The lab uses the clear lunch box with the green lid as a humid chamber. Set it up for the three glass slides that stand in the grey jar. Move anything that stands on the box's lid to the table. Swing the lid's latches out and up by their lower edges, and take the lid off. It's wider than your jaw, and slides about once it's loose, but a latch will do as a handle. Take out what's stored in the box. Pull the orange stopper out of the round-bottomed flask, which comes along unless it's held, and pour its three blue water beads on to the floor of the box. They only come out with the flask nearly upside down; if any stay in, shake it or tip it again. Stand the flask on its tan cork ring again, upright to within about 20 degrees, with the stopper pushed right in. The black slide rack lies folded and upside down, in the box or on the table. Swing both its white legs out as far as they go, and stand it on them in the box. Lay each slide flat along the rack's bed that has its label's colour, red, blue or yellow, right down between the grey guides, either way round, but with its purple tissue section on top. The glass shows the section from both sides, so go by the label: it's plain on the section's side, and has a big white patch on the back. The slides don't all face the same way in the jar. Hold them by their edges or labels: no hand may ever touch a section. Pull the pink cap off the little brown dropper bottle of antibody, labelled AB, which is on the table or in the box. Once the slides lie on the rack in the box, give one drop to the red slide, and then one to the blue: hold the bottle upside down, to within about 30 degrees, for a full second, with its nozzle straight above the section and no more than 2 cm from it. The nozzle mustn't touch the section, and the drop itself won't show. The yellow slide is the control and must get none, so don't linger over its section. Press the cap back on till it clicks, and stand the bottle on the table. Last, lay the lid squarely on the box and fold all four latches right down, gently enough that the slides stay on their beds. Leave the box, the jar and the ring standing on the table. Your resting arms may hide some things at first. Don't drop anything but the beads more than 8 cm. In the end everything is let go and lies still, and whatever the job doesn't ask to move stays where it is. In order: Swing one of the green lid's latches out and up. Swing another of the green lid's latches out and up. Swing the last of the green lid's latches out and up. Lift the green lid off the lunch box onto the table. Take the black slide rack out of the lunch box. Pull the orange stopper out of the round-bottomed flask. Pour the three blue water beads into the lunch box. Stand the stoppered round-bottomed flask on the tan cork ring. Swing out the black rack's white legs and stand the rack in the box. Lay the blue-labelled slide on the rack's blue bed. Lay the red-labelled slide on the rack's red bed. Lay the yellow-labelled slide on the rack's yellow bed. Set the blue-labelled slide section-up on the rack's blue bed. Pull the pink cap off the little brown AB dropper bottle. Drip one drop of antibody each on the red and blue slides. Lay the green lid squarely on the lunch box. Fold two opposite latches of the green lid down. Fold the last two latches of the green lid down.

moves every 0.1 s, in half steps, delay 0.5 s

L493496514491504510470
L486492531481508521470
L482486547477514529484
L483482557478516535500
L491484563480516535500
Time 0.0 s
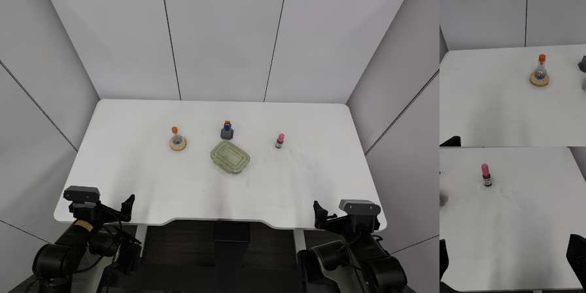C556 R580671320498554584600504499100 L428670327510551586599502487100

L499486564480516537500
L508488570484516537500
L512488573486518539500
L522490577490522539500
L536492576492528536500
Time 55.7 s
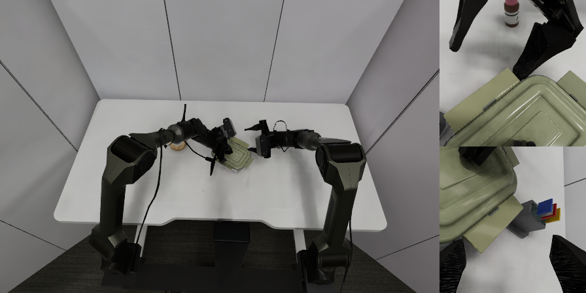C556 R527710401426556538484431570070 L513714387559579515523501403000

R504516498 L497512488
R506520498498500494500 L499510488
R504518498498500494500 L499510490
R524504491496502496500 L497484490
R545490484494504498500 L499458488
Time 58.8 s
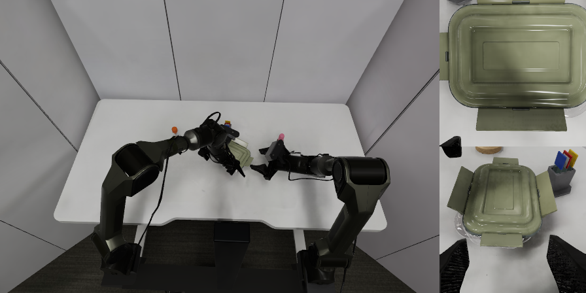C556 R533708376426552543549498587065 L502712371508599511584499446099

R502504492 L512458509508498492500
R502504492 L510458509508498492500
R502502494 L510464509508498494500
L508474506506498496500
L504486502
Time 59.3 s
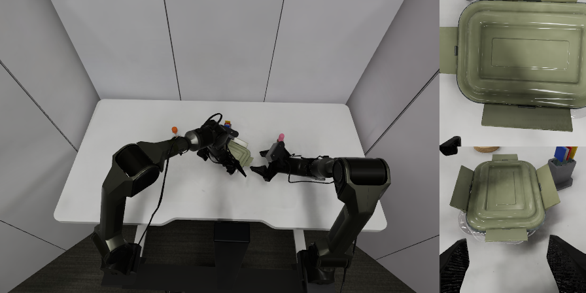C556 R533708375427552543552502585065 L501712371505599512586502450099

L500496502
hold
hold
hold
hold
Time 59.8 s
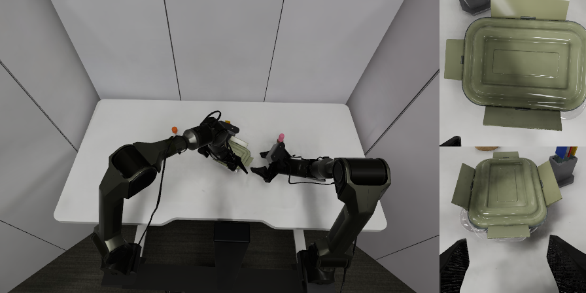C556 R534709374427553543552503585065 L503707372508598516587501450099

hold
R488508507 L500516502
R479514513 L502528504
R475516517 L502536506
R477518517 L500542506
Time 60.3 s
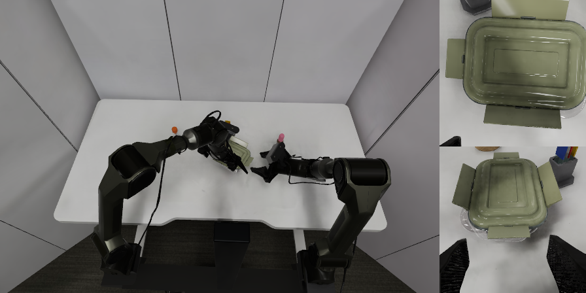C556 R533709374427552543552503585065 L502707372508598516587501451099

R481516517 L500542504
R485518517498500496500 L498538504
R489516515 L498532504
R489516513 L498530504
R487516513 L498532502
R487516513 L498532502
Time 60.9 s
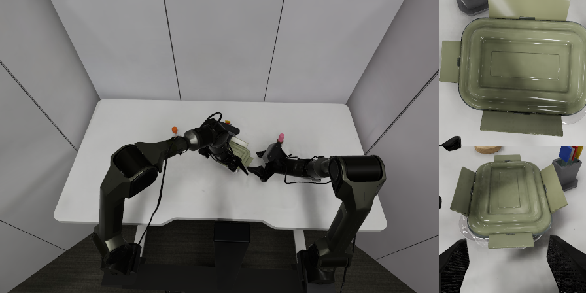C556 R530710376426551543552503585065 L503710373508598516587501450099

R491512512 L496528502
R494510508 L496522502
R496508508 L496518500
R498508506 L496516500
R498508506 L496516500
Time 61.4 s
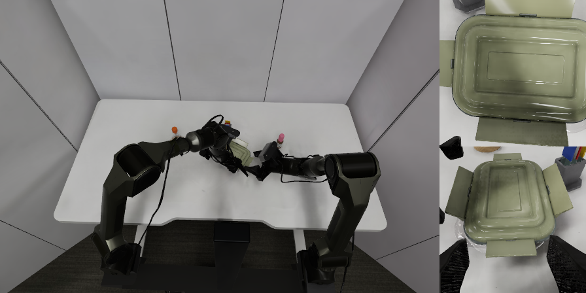C556 R528712377426552543552503585065 L504713373508598516587501450099

R498508506 L496516500
R498506504 L496514500
R498504502 L498508500
R498502502500500500472 L500504500498500500474
R500500500500500500472 L500502500498500500474
R500500500500500500485 L500500500500500498486
